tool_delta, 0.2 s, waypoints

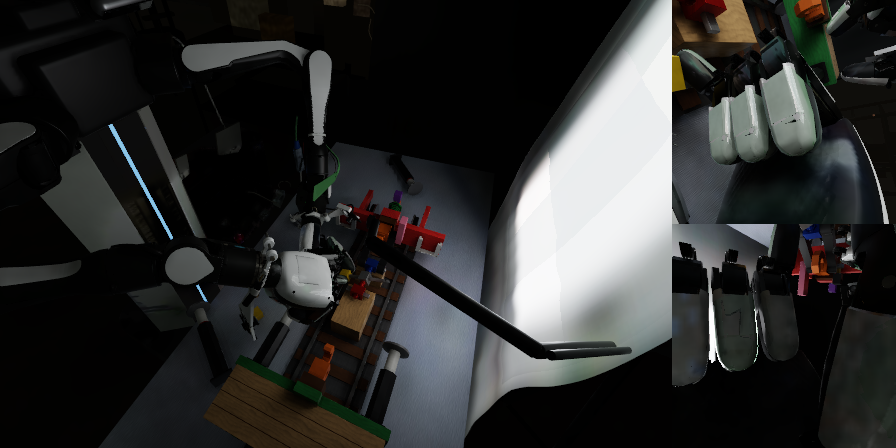R -63 526 301, -2 80 60, -100 -4 2, 42, tips 39 102 69, 40 34 75, 23 74 8, 39 72 -5, 53 72 -17. L 25 625 423, 50 79 -35, -46 -10 -88, 18, tips 29 -95 71, 31 -50 72, 20 -74 9, 32 -73 -5, 47 -73 -20. Camera 679, 0 73 68, 100 0 0

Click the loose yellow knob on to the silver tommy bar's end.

R493531510496507492497t500500500i500500500m500500500r500500500l500500500 L500500500500500500482t500500500i500500500l500500500
